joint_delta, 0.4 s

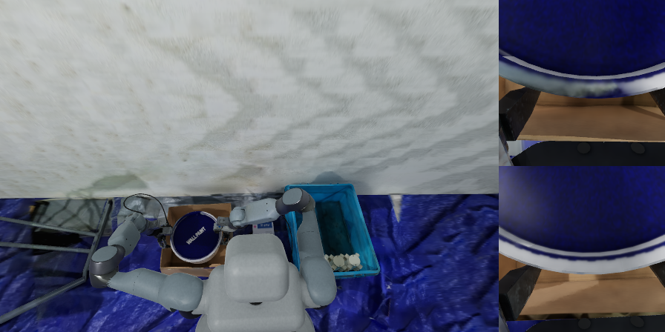R joints 21 88 -98 80 79 -27 -8, 384 175 195, -1 41 -91, 100 0 -1, 101. L joints -10 -18 83 -67 -27 -20 55, 381 454 200, 0 -41 -91, -100 -2 1, 101. Camera -111 18 1650, 56 -2 -83, -5 -100 -1

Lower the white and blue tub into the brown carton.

R437504521450446514489500 L568455469547494469475500
